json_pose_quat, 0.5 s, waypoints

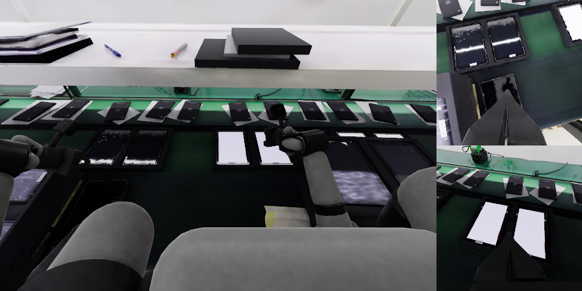R 560 -139 192, 79 19 -58, 24 -97 0, 0. L 385 470 224, 53 -14 -84, -26 -96 0, 0. Base. Camera 65 61 638, 69 0 -72, 0 -100 1
{"right": {"position": [0.560, -0.139, 0.192], "rotation": [0.055, -0.884, -0.105, -0.453], "gripper": 0.000}, "left": {"position": [0.385, 0.470, 0.224], "rotation": [0.037, 0.950, -0.127, 0.282], "gripper": 0.000}, "base": [0.000, 0.000, 0.000]}

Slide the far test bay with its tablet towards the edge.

{"right": {"position": [0.560, -0.138, 0.192], "rotation": [0.055, -0.884, -0.105, -0.452]}, "base": [0.025, -0.004, -0.001]}
